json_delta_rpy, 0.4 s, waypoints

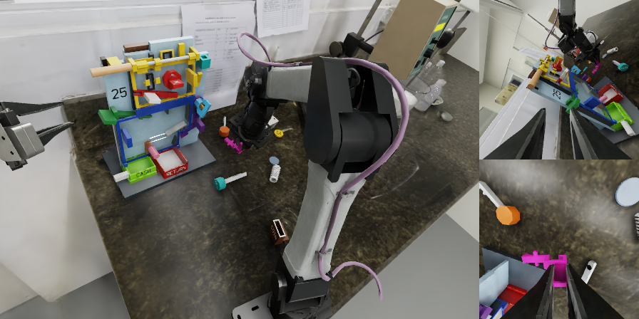R 393 -315 73, 22 -1 -98, -88 -44 -19, 13. L 367 71 267, 32 -95 -2, -53 -16 -83, 28. Camera -34 6 597, 54 -41 -74, -41 -89 20

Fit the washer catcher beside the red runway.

{"right": {"position": {"x": -14.4, "y": 14.3, "z": 40.7}, "rotation": {"roll": -17.4, "pitch": -2.6, "yaw": 14.2}, "grip": 0.00}, "left": {"position": {"x": -0.2, "y": -0.1, "z": -0.2}, "rotation": {"roll": 0.0, "pitch": 0.1, "yaw": 0.0}}}
